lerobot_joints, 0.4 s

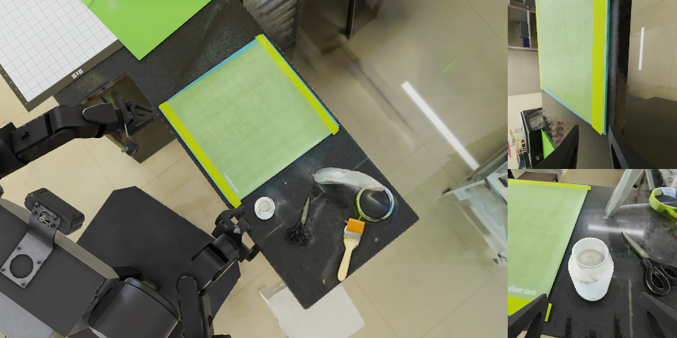R joints 20 33 29 -131 -7 -51 42, 284 -261 74, 84 -16 -51, -18 -98 1, 83. L joints 4 -30 -23 117 -47 -49 -5, 377 120 42, 65 -52 -55, -54 19 -82, 27. Camera 210 -319 1288, 15 10 -98, 54 -84 0
{"right_j1.pos": 20.2, "right_j2.pos": 32.6, "right_j3.pos": 29.2, "right_j4.pos": -131.4, "right_j5.pos": -6.7, "right_j6.pos": -51.3, "right_j7.pos": 42.0, "right_grip.pos": 83, "left_j1.pos": 4.0, "left_j2.pos": -30.3, "left_j3.pos": -23.2, "left_j4.pos": 116.8, "left_j5.pos": -47.0, "left_j6.pos": -49.1, "left_j7.pos": -5.4, "left_grip.pos": 27}

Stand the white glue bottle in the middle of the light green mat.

{"right_j1.pos": 19.5, "right_j2.pos": 32.2, "right_j3.pos": 29.1, "right_j4.pos": -131.4, "right_j5.pos": -6.5, "right_j6.pos": -51.5, "right_j7.pos": 42.4, "right_grip.pos": 85, "left_j1.pos": 4.0, "left_j2.pos": -30.3, "left_j3.pos": -23.2, "left_j4.pos": 116.8, "left_j5.pos": -47.0, "left_j6.pos": -49.1, "left_j7.pos": -5.4, "left_grip.pos": 28}
